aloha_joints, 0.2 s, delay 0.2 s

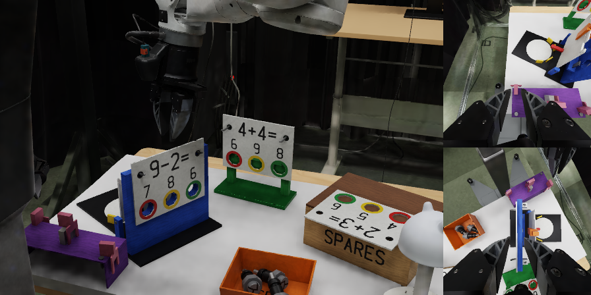R joints -21 -57 7 -85 -7 -11 84, 393 -76 229, -18 10 -98, 47 88 0, 25. L joints 60 -33 -1 -124 -91 1 68, 264 150 125, 46 0 -89, 1 -100 0, 20. Camera -434 -465 611, 86 30 -42, 33 -94 0
[1.048, -0.572, -0.013, -2.163, -1.589, 0.019, 1.186, 0.25, -0.373, -0.996, 0.119, -1.492, -0.129, -0.190, 1.463, 0.32]

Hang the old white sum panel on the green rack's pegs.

[1.048, -0.572, -0.013, -2.163, -1.589, 0.019, 1.186, 0.25, -0.409, -1.009, 0.090, -1.462, -0.169, -0.204, 1.408, 0.31]
